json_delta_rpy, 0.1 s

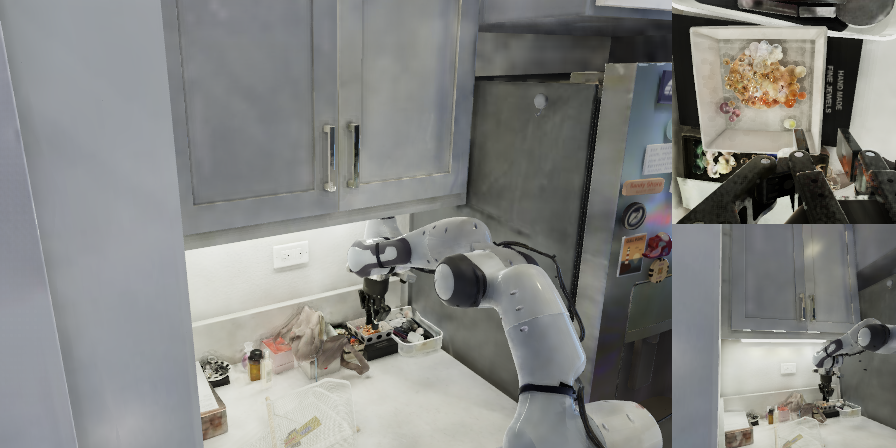R 753 -208 103, 11 -1 -99, -99 10 -11, 28. Camera -325 714 851, 77 -56 -30, -59 -81 0

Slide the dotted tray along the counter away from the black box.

{"arm": {"grip": 0.31}}
